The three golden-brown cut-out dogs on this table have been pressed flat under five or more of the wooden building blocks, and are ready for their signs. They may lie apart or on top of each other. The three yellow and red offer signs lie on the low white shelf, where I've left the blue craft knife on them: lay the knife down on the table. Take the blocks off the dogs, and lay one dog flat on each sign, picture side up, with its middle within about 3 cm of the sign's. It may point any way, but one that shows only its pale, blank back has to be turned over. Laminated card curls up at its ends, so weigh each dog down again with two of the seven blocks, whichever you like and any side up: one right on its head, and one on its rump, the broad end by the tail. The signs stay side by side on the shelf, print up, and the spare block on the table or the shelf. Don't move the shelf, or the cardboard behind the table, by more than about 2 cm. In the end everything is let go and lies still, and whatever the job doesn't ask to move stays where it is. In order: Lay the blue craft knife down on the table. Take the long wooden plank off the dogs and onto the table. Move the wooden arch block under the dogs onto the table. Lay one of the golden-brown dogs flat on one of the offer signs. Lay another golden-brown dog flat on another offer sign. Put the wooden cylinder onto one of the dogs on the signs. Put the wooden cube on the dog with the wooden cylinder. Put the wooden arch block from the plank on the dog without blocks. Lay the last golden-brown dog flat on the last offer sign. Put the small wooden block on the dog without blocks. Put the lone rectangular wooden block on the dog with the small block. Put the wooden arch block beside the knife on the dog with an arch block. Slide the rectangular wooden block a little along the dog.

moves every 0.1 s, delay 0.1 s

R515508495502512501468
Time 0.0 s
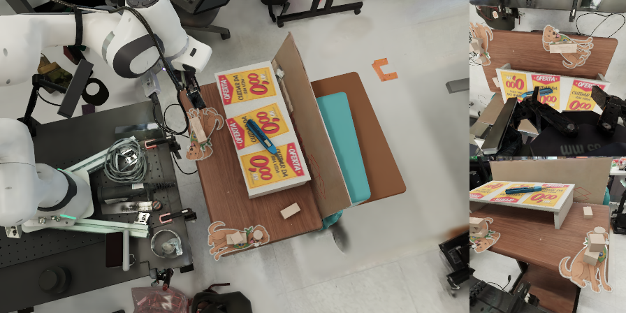C572 R480726370523597488469519593088e372620316

R531517491505523502468
R552527485507537504471
R569534483509546505481
R579539482510551506491
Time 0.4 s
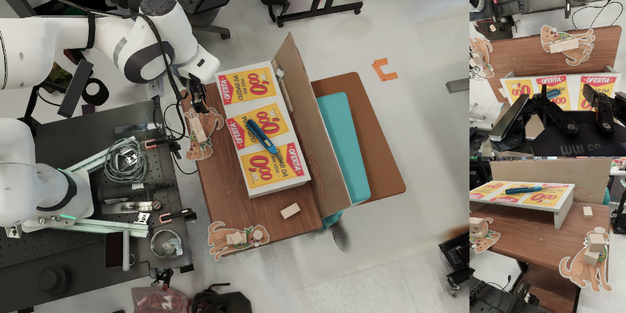C572 R486730366518598488492514599061e379621317

R583542483510553506500
R583543483510554507500
R582542485510555507500
R574537487510551507500
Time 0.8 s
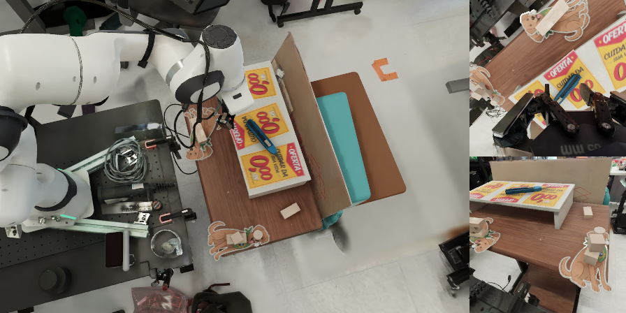C572 R510744358507600493549502587056e405628318

R567533490509546507500
R546521496506531506500
R527510501503518505500
R512502504501509503500
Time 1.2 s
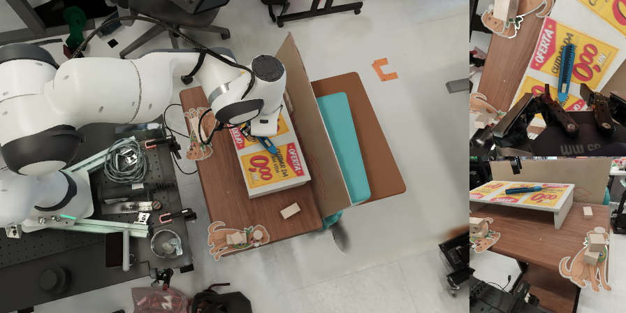C572 R525752354502600499575499566056e420636318

R504496504501505502500
R501495503500504502500
R500495503500503502500
R500497503
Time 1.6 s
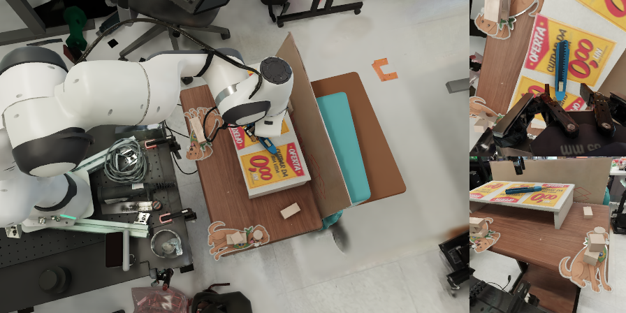C572 R527752354501600500579499562056e423638318

R500499503
hold
R500502500
R501502499
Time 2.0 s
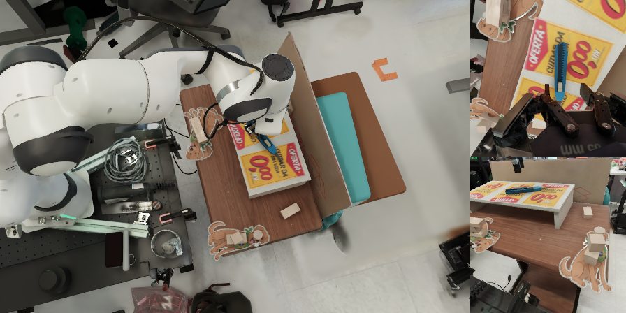C572 R527751355500600500579500561056e423638318

hold
hold
hold
hold
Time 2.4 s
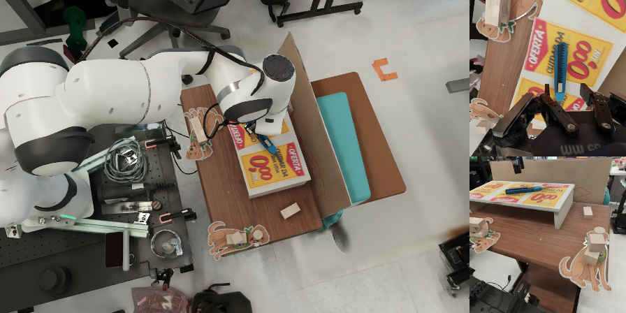C572 R527752355500600500580500561056e424638318

hold
R499514500
R498528501
R498542502
R499550503
R499543502
